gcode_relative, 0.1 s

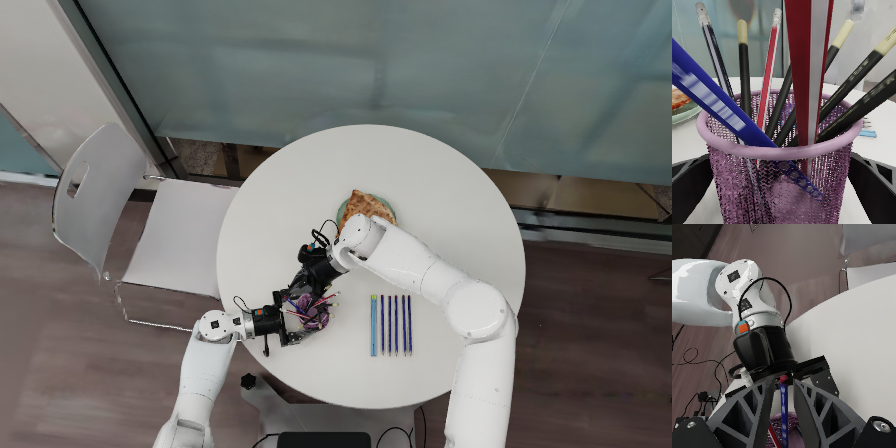R 440 105 177, -22 70 -68, 94 -2 -33, 18. L 416 64 52, 23 -96 -16, -97 -24 0, 86. Camera 43 -29 1296, 46 2 -89, 1 -100 -2

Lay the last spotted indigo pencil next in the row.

T1 G91 G1 X-3.5 Y1.2 Z-10.0 A1.1 B0.2 C1.4 S18.9
T2 G91 G1 X0.0 Y0.0 Z0.0 A0.0 B0.0 C0.0 S45.5
